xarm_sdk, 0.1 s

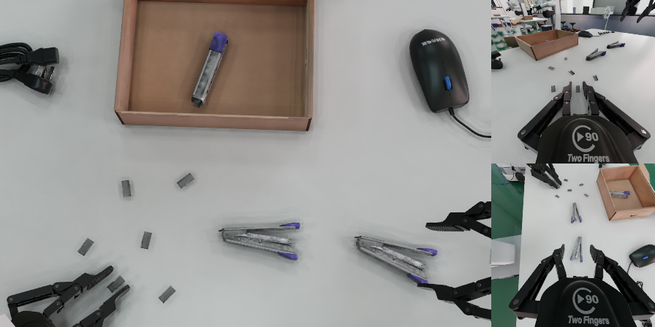R 383 -193 107, 14 66 -74, 98 -21 0, 60. L 364 166 12, 63 -70 -35, -74 -67 1, 26. Camera 299 -2 847, 25 1 -97, 0 -100 -1
right.set_servo_cartesian([383.4, -192.9, 106.9, 179.8, -42.2, 77.9])
right.set_gripper_position(518)
left.set_servo_cartesian([364.1, 165.8, 11.9, 179.2, -69.7, -47.3])
left.set_gripper_position(226)

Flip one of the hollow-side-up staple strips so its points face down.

right.set_servo_cartesian([383.5, -193.0, 106.8, 179.8, -42.1, 78.0])
left.set_servo_cartesian([364.3, 165.4, 11.9, 179.2, -69.7, -47.3])
left.set_gripper_position(213)
